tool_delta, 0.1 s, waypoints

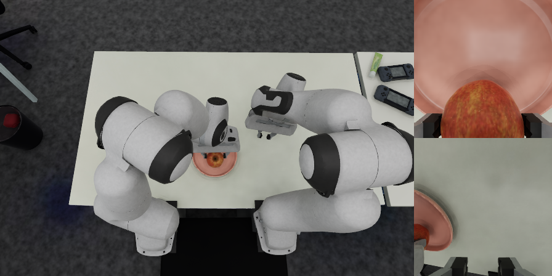R 249 1003 349, -23 86 -46, 97 20 -10, 27. L 46 1066 281, 0 88 -47, 100 1 2, 71. Camera 1126, 1 95 32, 100 -1 0

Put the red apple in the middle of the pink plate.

R499500500500500500501 L501500501500500501506
